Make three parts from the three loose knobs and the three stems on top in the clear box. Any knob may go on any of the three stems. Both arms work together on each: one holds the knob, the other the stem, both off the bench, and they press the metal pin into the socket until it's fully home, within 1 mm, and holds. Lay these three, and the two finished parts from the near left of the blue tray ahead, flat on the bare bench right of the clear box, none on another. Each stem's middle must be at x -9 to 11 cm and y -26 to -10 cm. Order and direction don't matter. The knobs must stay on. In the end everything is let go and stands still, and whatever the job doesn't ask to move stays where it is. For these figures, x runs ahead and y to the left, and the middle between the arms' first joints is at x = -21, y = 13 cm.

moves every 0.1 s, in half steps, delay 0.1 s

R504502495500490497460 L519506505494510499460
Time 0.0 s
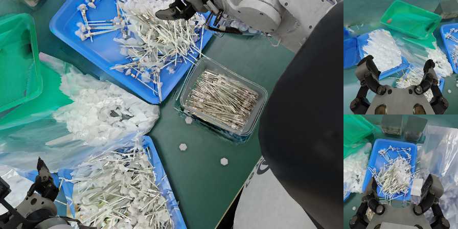C580 R493728357429560537546499589121e603719301 L420720257440558555569502572120e497705156

R510502490501480492460 L539512508492520499460
R522504486503462485460 L579524518483540498460
R526502478505444481460 L607536524476554498460
R531502481507438477460 L623542527472562496460
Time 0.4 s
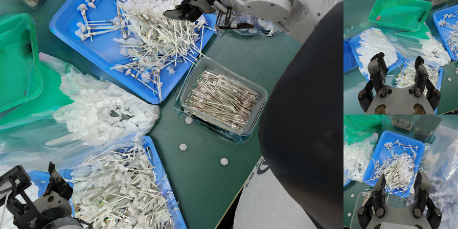C580 R496729352428566520523496597071e606717308 L432724260453564561583507556069e495702153

R534504482506436475460 L632542528472566496461
R534504482506436475462e526432613 L630538529472566499477
R532504483506436475476e522416619 L630540529470566497490
R534508479508434474490 L630538532472568496500
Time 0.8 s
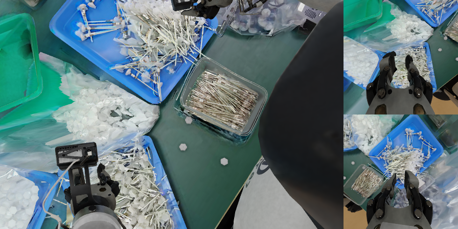C580 R503730346438577488474493596017e610707327 L459733266485578560599511510023e488699153

R533506477508434474500 L628538533473566498500
R530506477510434477500e478424580 L625538533473564498500
R528506481514434482500e476426571 L625538533473564498500e443504596
R531512481520434487500 L600550532480552497500e449496584
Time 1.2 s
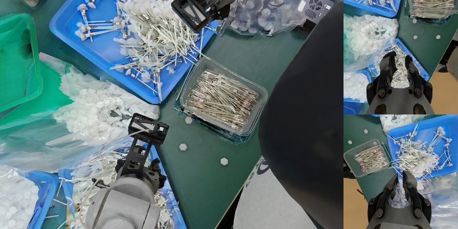C580 R510732339463587468430496571011e608691344 L486742271513589543592505461023e481702167

R530516480525434493500 L573562527484540499500
R531514494520456493500e488324570 L538540514490518500500
R542516493524444495500e471306555 L518546511497506500500e485492519
R555522493531428494500e456304541 L512568516e487492512
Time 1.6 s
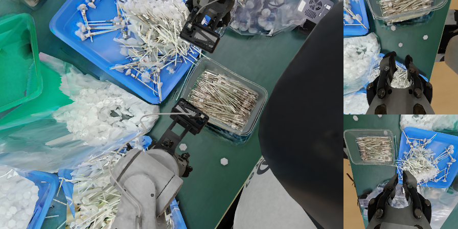C580 R510733334475591467412493547011e604673356 L499751275522593531581500441023e476703179

R566524490536412495500e438298527 L508566507
R580528492542398493500e435316517 L509544506
R589532495548390491500e434334505 L505520504
R594530498550388490500e435360497 L504506499
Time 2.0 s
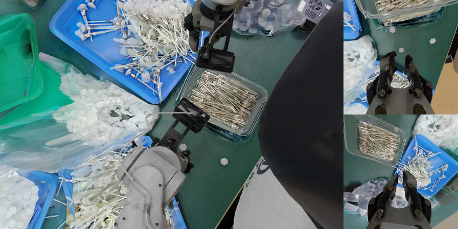C580 R513737328485595474401487507011e595652361 L500762278522593531581500441023e475702181

R584524499544398489500e440394490 L503500500e484488505
R560518490537414492500e440428488 Le481486505
R531510484522448496500
R516506485512470499500
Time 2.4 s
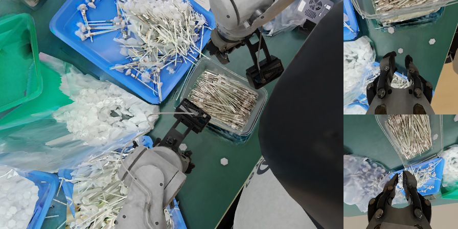C580 R525742326499600497416498445011e584635360 L501763278523593530580500441023e473701181

R508504494504486499500e478476491
R505500496e485480494
hold
hold
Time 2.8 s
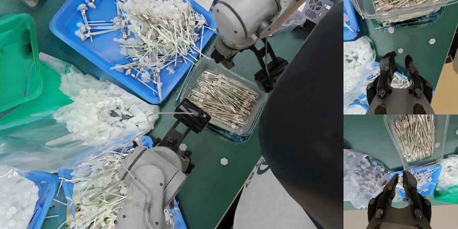C580 R527742325500600500422500438011e580631359 L501763278523593531580500441023e473701181

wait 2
L501508502
L504514505
Re479472489 L508528507
Re471462485 L510536510
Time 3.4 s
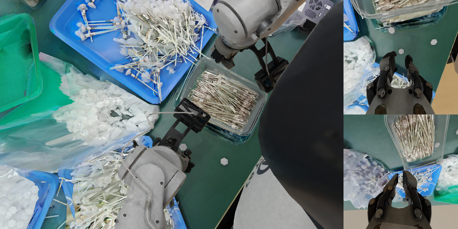C580 R527742325500600499422500438011e579630358 L501764279522592531581500441023e473702182

R499500506 L510536507
L510528507
Re479472486 L508518504
Re471464479 L506510501
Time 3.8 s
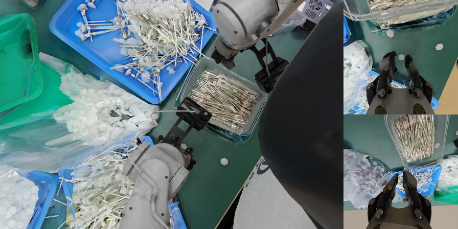C580 R527742325500600499422500438011e576626356 L502770281522592531581500441023e475703184

R499498508 L504506499498500501477
R499498506 L504502499498500501477
L503502500500500500487
L502502499500500500487
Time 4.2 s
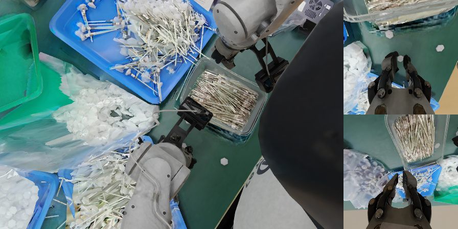C580 R527742325500600500422500438011e572622354 L503771281522593530581500441013e476703184

L502502499500502500487
R498506491502490499500
R498512484505482496500
R496524465510464493500e412488464 L498494497
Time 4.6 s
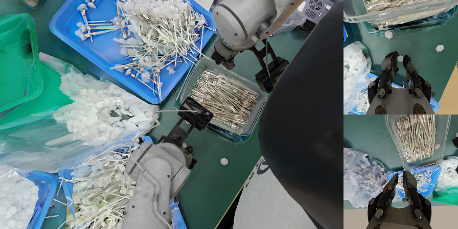C580 R527743324501600501425501434011e569621353 L503771281522593530580500440013e475703184

R495534454513448490500e382488444 L496486495
R498540451514442489500 L490460487
R498540451514444489500 L487440482502500499490
R498530461511458492500 L487422477517498489490
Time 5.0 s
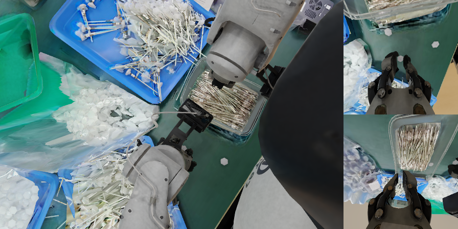C580 R526749316505599512452513413011e550620344 L502766278523593530580499440013e474702181

R498522471506472495500e438500444 L493416470530498480490e477454404
R499512486503488498500e460490455 L505420461544500469490e493442372
L514422459555500460490
R498500504 L523434457553500460490
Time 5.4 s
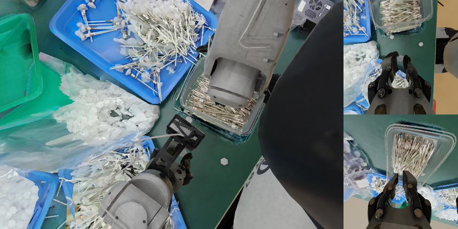C580 R526753311506598517468518407011e539621335 L503748274539575554580501440013e471693163

L531440464548500461490
Re491488482 L529458475535500471490
Re490486480 L518478481523498480490
R498498504 L508492491510498490490
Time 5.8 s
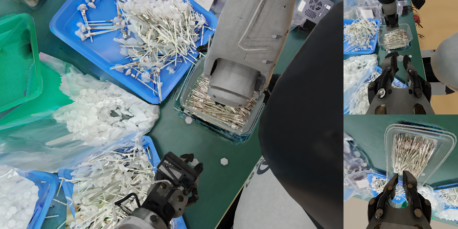C580 R526753311506598516468518407011e538620333 L508736268554542573580501440013e476685147

R497500502 L502502496
hold
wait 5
R500508500
R500514503
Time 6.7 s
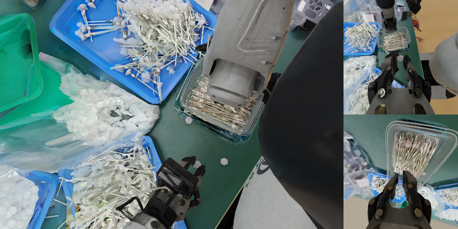C580 R526753312506598517468518407011e537620332 L509736268554539574581500441013e476684146

R501530504
R500540507
R504538505
R504532505
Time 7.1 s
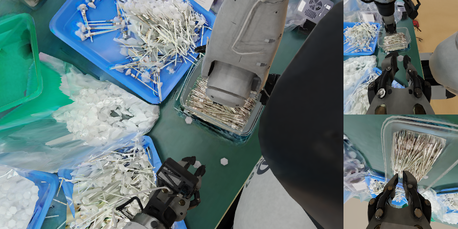C580 R525759313506598517468518407011e535625332 L509736268554539574581500441013e476684146

R504522502
R503512500
R500504500498498501489
R500504500498498501489
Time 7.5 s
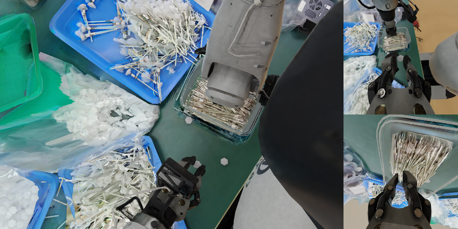C580 R526762313506598517468518407007e534628333 L509736268554539574581500441013e476684146

hold
hold
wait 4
R502492499
R502484499
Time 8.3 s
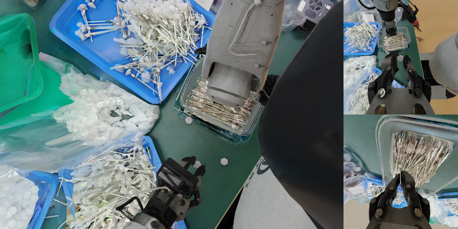C580 R526762313505598516469517407001e534628333 L509736268554539574581500441013e476684146

R498462491498508497499
R491444482496518495499
R483446471491536492499
R482454463485552487499
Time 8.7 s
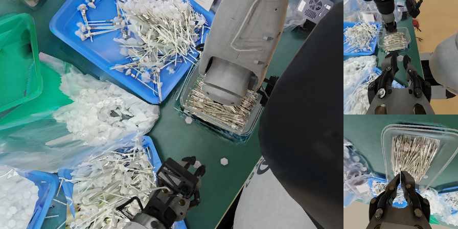C580 R527755311512598513459517410001e537623333 L509736268554539574581500441013e476684146

R477466460479564486499e516488511
R476474455478568487499e514498512
R477480457477568490499
R479484453473570491499
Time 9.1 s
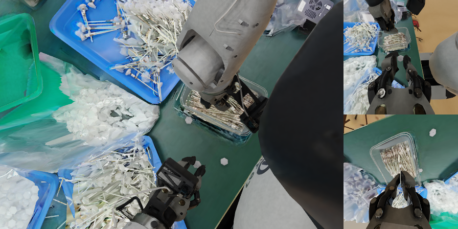C580 R524749302524596489424512436001e541622337 L509736268554539574581500441013e476684146

R481488452472570493499
R479490453472570496499
R484494452470570500499
R489496453470570503499
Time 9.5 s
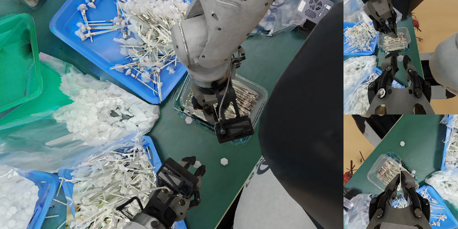C580 R520747292514590459402506481001e548626345 L509736268554539574581500441013e476684146

R491498452470570507499
R491498452472570509499e580558555
R495498451473566511499e580570549
R493498448473564513499
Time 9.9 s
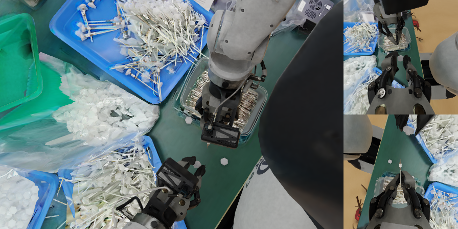C580 R516747283481580443405500532001e561635355 L509736268554539574581500441013e476684146

R498498458479546509499
R503498470486528505499
R498496484494514502499
R501496492
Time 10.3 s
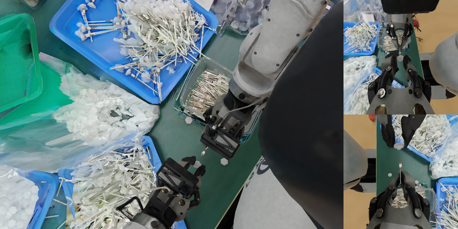C580 R516747276459571443419500559001e570645359 L509736268554539574581500441013e476684146

R496494498
R496494498
R496496498
R496496498
R496496498
R494496499
R496496498
R496496498
R496496498
R496496498
R496496498
R497496500
hold
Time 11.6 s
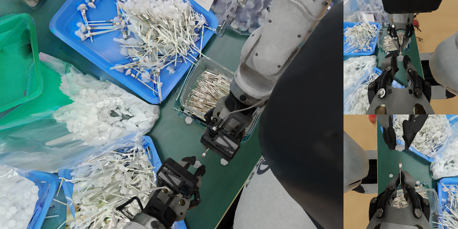C580 R516747276458571443420501560001e570646359 L509736268554539574581500441013e476684146

hold
R496496498
R496494495
R493492490
R492490489
R492488489
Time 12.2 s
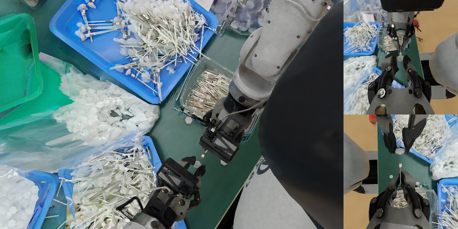C580 R515746274458571443420501560001e569646359 L509736268554539574581500441013e476684146

R492488489
R491488492
R494490492
R494490492
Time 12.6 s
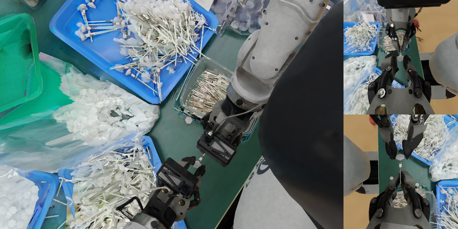C580 R514744273459571443420501560001e568645359 L509736268554539574581500441013e476684146

R494490492
R494490492
R496490491
R496490491
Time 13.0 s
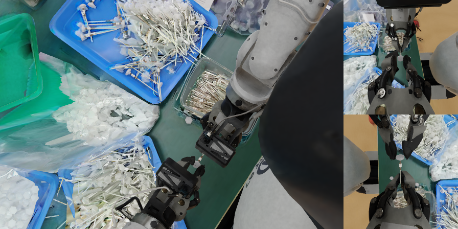C580 R513744273459572444420501560001e568645359 L509736268554539574581500441013e476684146

R496490491
R498496497
R498496497
R499496496
R499496496
R498496497
R498496497
R498496497
R498496497
R498496497
R498498497
L500500500500500500514
R499498498 L500500500500500500510
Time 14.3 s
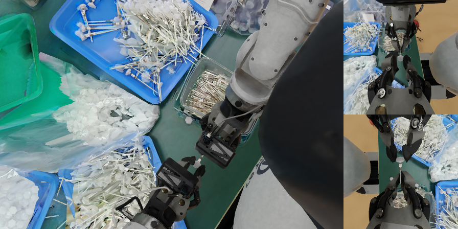C580 R513743272459571443420501560001e568645359 L509736268554539574581500441014e476684146

L500500500500500500507
R504502502
R502502503
R502504503
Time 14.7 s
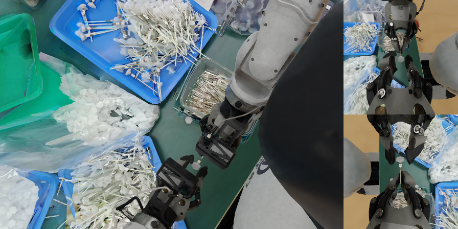C580 R513742271458570443419501559001e568644359 L509736268554539574581500441022e476684146

R507506515504500499499 L498496497
R512508526508500497499 L495494494498502501500
R529510561516500488499 L498500491492506509500
R541508590522502483499 L501508492488510517500
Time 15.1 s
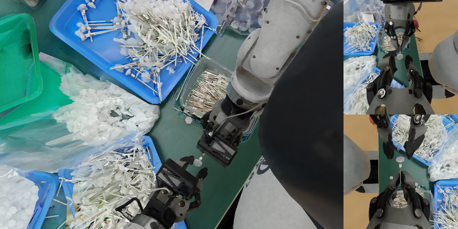C580 R515743275460573445419500558001e570642359 L509735267555541573580500440022e476684146

R548504616528504481499e583454507 L514520499483516523500
R558502629531502479499e592458503 L524536505476520528500
R564504630533504477499 L530536510475522529500
R572506624534504479499 L528536511476524531500
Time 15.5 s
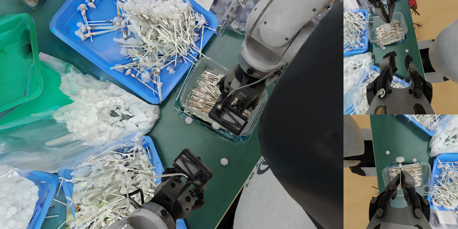C580 R526744297473588461419501558001e584634360 L512742266553561559572503431022e474687152

R581510617533502477499e578480491 L530536513476524531500
R587514615533502477499e573488490 L528538511475522529500
R584524597528504481499 L528538511475522529500e482528595
R583532583524502482499 L527540509476524531500e483522603
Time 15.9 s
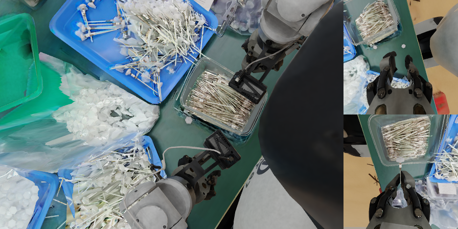C580 R543747320488598483419500558001e597629358 L518751267545581537560503420022e472696167

R577556545515502486499 L526544511479520526500
R569576515510502493499 L524548512483516521500
R564584489502502493499 L516542508490508513500
R557582479498502494499 L510532507496504505500e496498531
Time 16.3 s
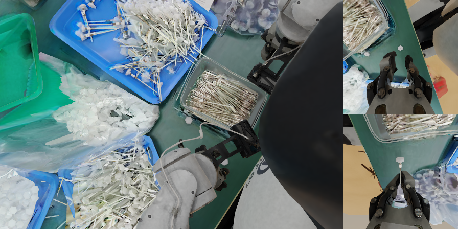C580 R555758328494600494419498558001e599632358 L523759269534592520549501413022e471700184

R536564485 L504518502e486490518
R526546491 L497506500
R512528499
R508518501
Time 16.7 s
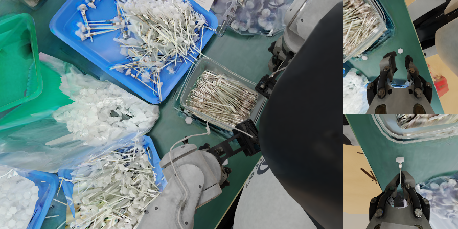C580 R561769326495600493419500559001e597641360 L524763270533593518548500412022e470699187

R505508504
R505504504 Le492494506
R505504504 Le492494506
R505504504
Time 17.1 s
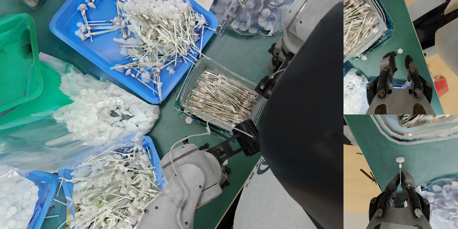C580 R561770326495600493419500559001e596642361 L524763270533593518548500412022e469699187

R505502504
R505502504
R505502504
R507502502
R507502502
hold
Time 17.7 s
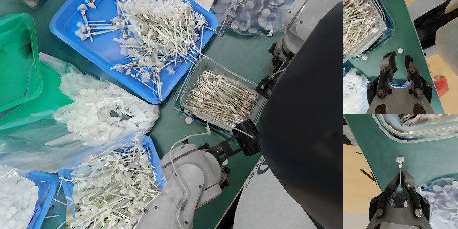C580 R561770326495600493419500559001e596642361 L524763270533593518548500412022e469699187

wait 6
R500500500500500500514 L501508502
R500500500500500500509 L505514504
R498492501500502500506 L509528506
R496482501502504499500 L515536506
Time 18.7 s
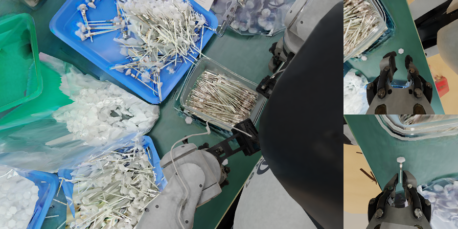C580 R562770326496600494419500559010e597642361 L524765271533593519548501412022e470699188

R479452506502520499500 L515534503
R463426511502536499500 L514528502
R430414503503554500500 L508518501
R407414490503568500500 L506510501
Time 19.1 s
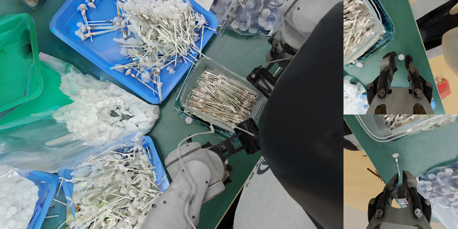C580 R557760327498600496434502575010e599638360 L526770272533593518548501412022e472701189

R392440454503572500500 L504504499498500501477
R390466425502570499500 L504502499500500500477
R405492409498560497500e373552509 L503502500500500500488
R412506414498556497500e386570499 L502500499500500500487
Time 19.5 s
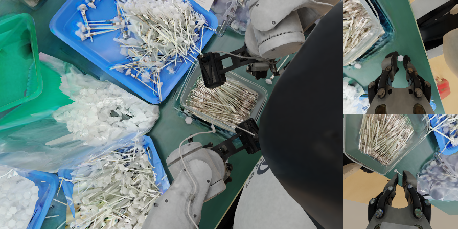C580 R537749319497600500483499599010e586640361 L527771272533593518548500412013e472702190

R429518423496546498500 L500494497500500500487
R440522435497536500500 L498490497
R460518455498526497500 L488470494
R472512466496516498500 L478450491
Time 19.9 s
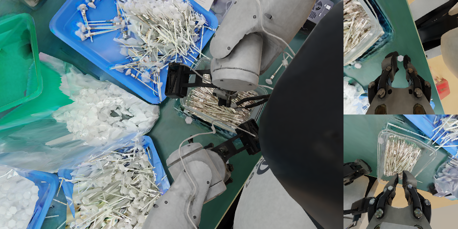C580 R523752306499600501516499599010e569652359 L527770271533593518548500412013e472701188

R485506484498508501500 L471434492508494494490
R496504491 L467426490516488485490
R501502494 L460430487527480472490
R499500496e488484497 L462438486534474462490
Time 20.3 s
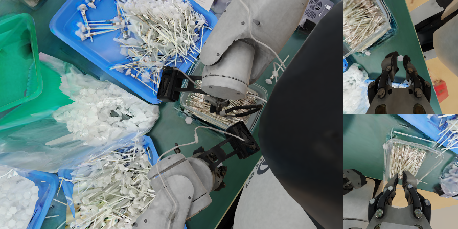C580 R520753303499600500521500598010e566656358 L521756269540587528553503415013e467695178

R499500496e485480497 L458446482534470459490
L459446483534468459490
L460448490534470459490
L464452495533472460490
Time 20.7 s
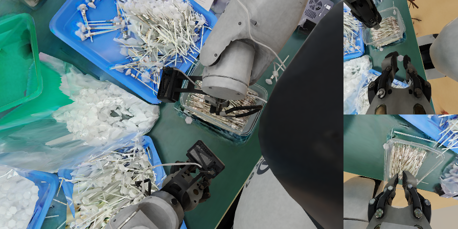C580 R520753303499600500521500598010e564653358 L514742268554560559571504430013e468685156

L470470497522478473490
Re486482495 L482484496512486483490
Re488482497 L493492498506494491490
R500498503 L496502498
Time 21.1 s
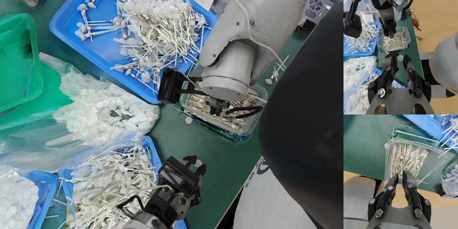C580 R520753303499600499521501598010e563652358 L509736268555540574580501440013e471680148

hold
hold
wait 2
R498508501
R497516502
